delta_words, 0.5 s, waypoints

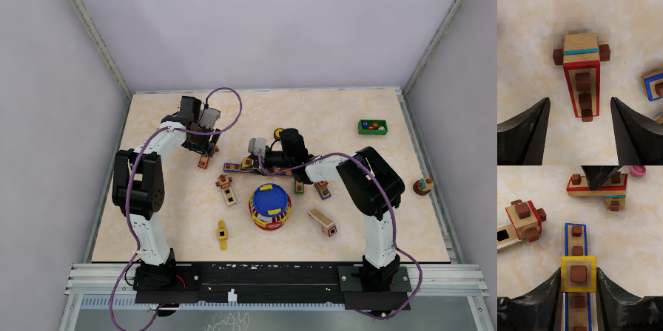R -35 889 520, -93 30 20, 13 -22 97, 31. L -193 900 583, 20 90 40, 89 0 -45, 62. Camera 959, -3 87 50, 100 4 0

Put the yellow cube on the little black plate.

R right 1 down 10 tipaway 1 close 13 L right 0 tipaway 0 open 1
